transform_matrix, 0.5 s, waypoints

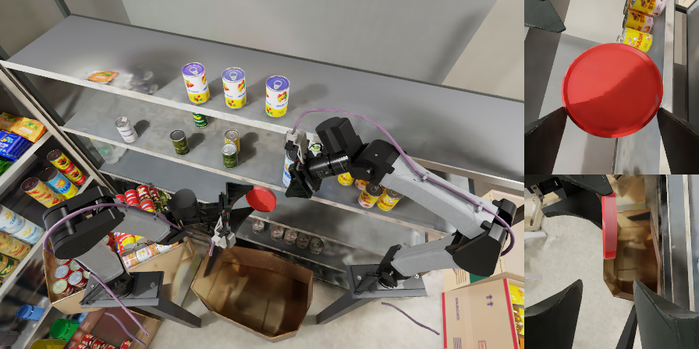R 191 -99 565, 16 77 -62, 91 -36 -22, 48. L 200 12 480, 9 -100 0, -29 -2 -96, 86. Camera -187 -7 1199, 55 -2 -83, -3 -100 0
right matrix: 0.393 0.905 0.161 0.191 0.525 -0.365 0.769 -0.099 0.755 -0.217 -0.619 0.565; gripper: 0.048
left matrix: -0.953 -0.291 0.088 0.200 -0.085 -0.021 -0.996 0.012 0.292 -0.957 -0.005 0.480; gripper: 0.086

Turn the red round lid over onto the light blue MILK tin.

right matrix: 0.373 0.916 0.145 0.189 0.531 -0.339 0.776 -0.095 0.760 -0.213 -0.614 0.564
left matrix: -0.965 -0.249 0.084 0.198 -0.074 -0.051 -0.996 0.013 0.253 -0.967 0.031 0.496; gripper: 0.080
